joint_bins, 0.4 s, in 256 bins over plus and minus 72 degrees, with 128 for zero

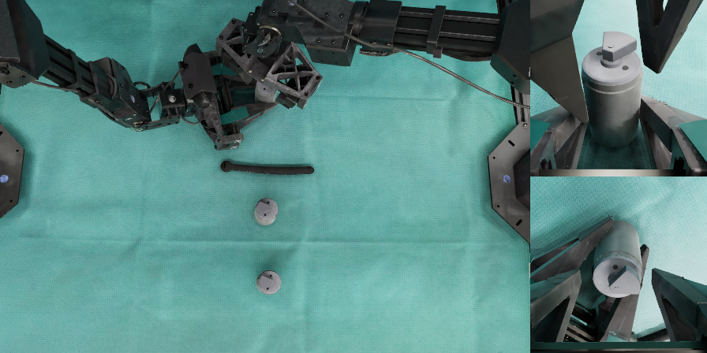R joints -17 30 -9 0 69 107, 139 -4 57, 0 1 -100, -57 -82 -1, 50. L joints 19 34 41 4 -62 -1, 142 -6 22, 24 -95 -23, -97 -24 0, 32. Camera -167 30 794, 22 -5 -98, 1 -100 5

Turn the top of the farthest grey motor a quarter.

128 128 128 128 128 128 149 128 128 128 128 128 127 106
